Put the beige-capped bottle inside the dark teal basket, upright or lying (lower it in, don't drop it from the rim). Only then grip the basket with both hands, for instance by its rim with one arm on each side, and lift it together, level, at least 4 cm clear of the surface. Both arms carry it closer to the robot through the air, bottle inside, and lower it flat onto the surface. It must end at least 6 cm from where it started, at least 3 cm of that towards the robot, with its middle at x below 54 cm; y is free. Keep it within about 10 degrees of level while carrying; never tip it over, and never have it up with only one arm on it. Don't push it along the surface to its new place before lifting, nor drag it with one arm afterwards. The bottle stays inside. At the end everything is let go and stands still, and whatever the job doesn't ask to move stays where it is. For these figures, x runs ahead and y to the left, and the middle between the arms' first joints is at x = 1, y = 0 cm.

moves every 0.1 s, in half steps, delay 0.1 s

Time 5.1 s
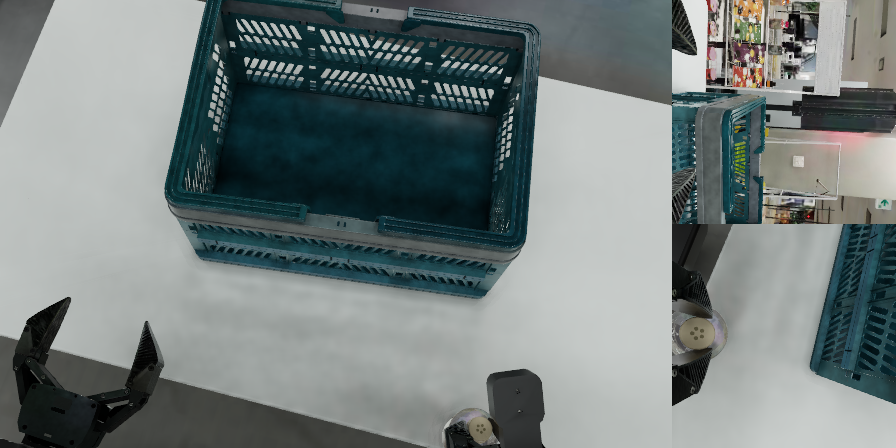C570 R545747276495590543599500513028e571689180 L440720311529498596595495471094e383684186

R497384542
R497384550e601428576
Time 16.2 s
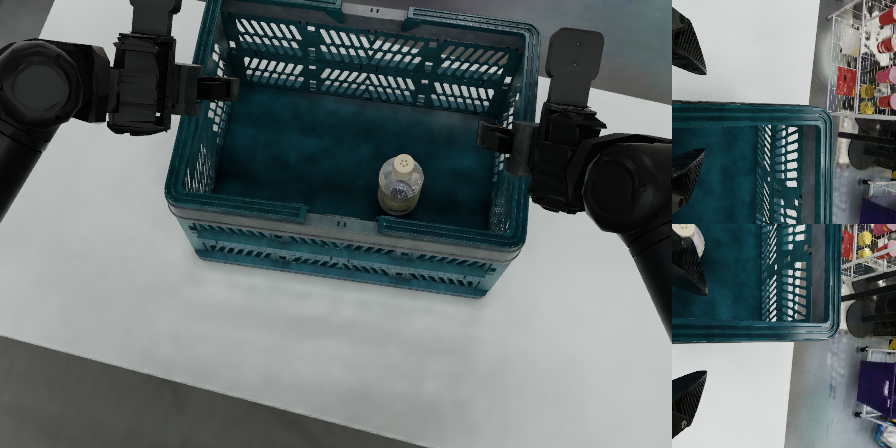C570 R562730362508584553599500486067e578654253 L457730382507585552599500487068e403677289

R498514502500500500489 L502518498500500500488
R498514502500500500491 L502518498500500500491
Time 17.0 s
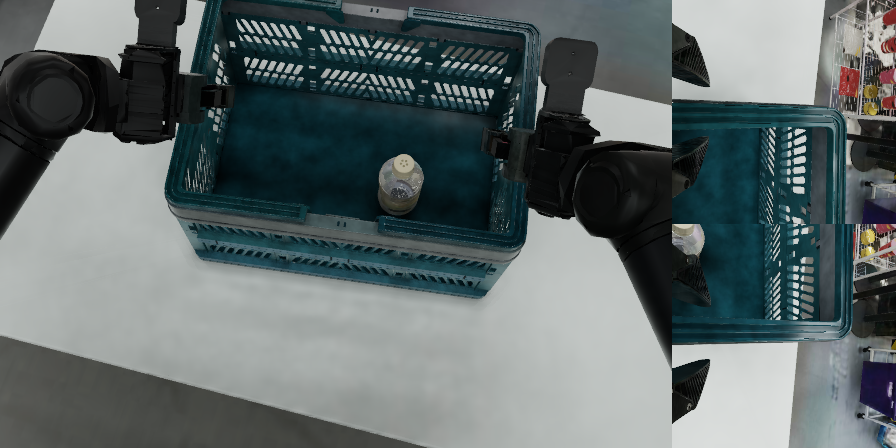C570 R562735362507585553599500486030e577656253 L457735382507585552599500487029e403678288

R498496502500500500470 L504500499500502500471
R498496502500500500481 L500500498500500500482
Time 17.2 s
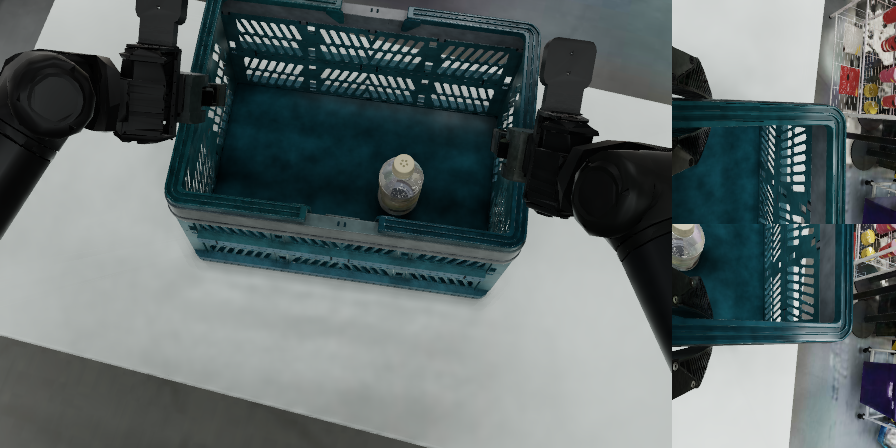C570 R562735362507585553599500486020e577656254 L458735382507585552599500487019e403678288

R498496502500500500481 L500500498500500500482
R498496502500500500481 L502500498500500500482
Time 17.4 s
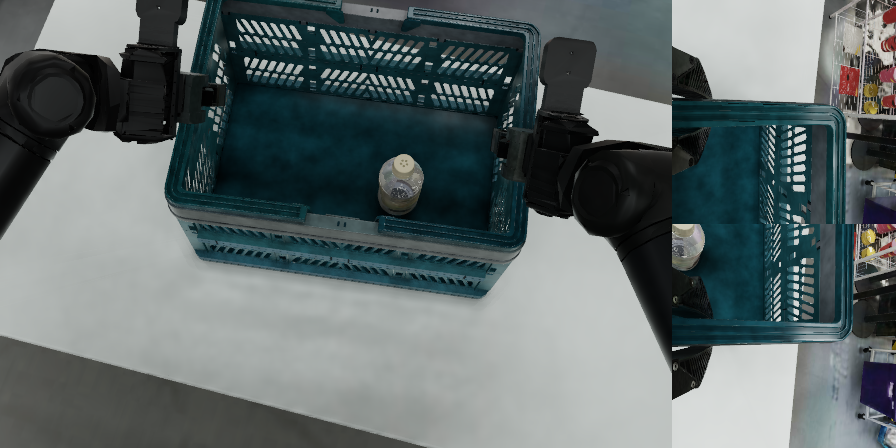C570 R562735362508585552599500486020e576656254 L458735382507585552599500487019e403678288

R498496502
R498496502
R498496502
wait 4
R500484502 L500488500
R500472502 L500476500
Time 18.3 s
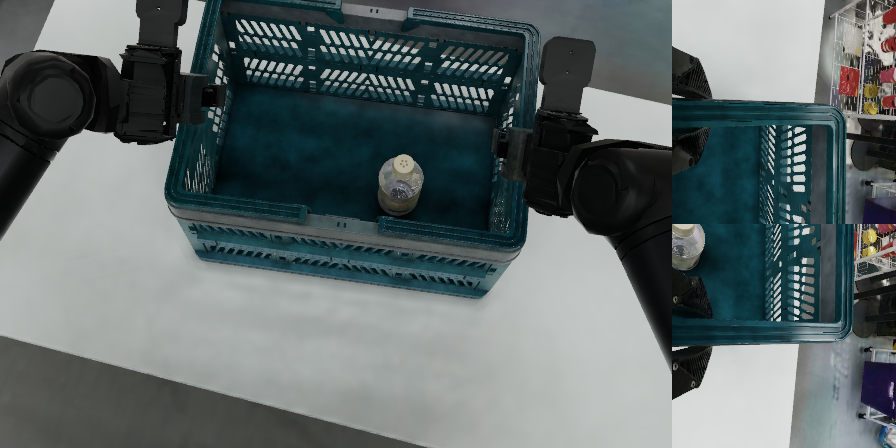C570 R561735362508585552599500486020e577655254 L457735381507585551599500487019e403678288

R501448506 L503450505
R502428510 L503426512
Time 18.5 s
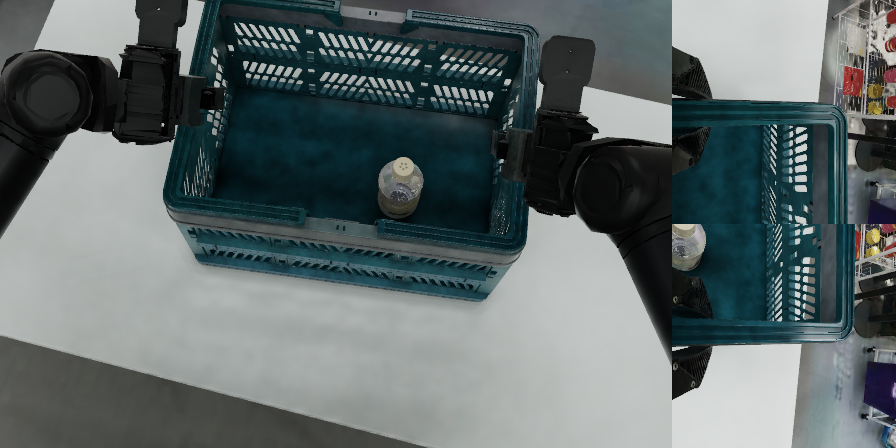C570 R561732361508586551599500486020e577654254 L457733380506586550599501486019e403677289

R503418512 L503416516
R502420510 L505418513
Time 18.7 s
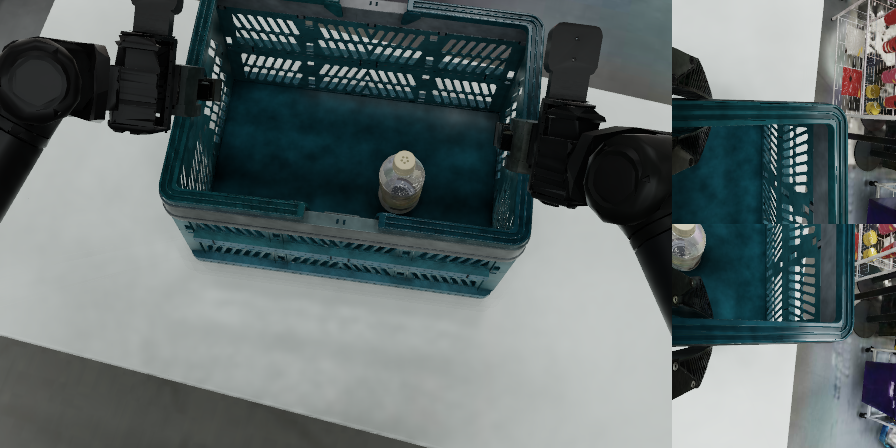C570 R561724361508586551599500486020e578652254 L457725381507586550599500486019e404675290

R502438508 L505434511
R500450510 L503448512
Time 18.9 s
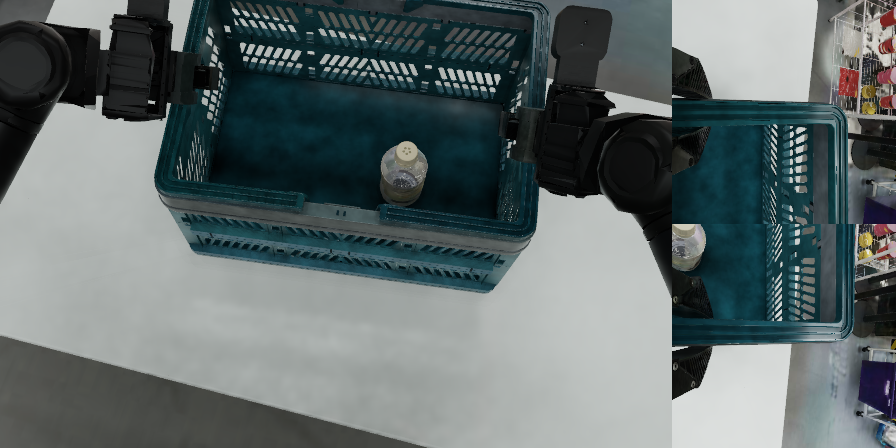C570 R561719362508585552599500486020e579649254 L457720381507586551599500486019e404674291

R499472506 L502468508
R501484506 L504480507
